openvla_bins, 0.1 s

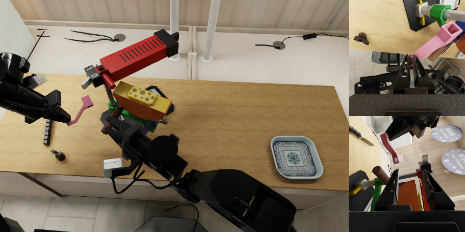R -164 23 590, -81 -53 25, 20 -64 -74, 40. L -298 7 641, 38 38 84, 87 -45 -19, 6. Camera 774, 0 -53 -85

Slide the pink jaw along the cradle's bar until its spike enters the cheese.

128 128 128 128 128 128 110 131 130 123 122 124 118 0
